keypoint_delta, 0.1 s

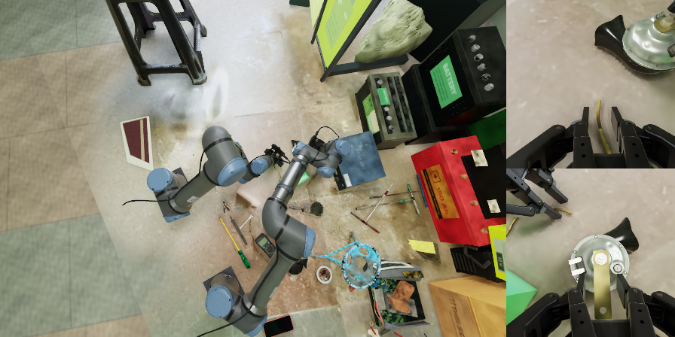R 309 1378 416, -40 89 20, 44 -1 90, 40. L 153 1423 412, 42 80 43, 72 0 -70, 29. Camera 1440, 0 97 22, 100 0 0

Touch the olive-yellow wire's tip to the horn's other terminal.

R502493499497499497501499505 L498494499504500497498500503
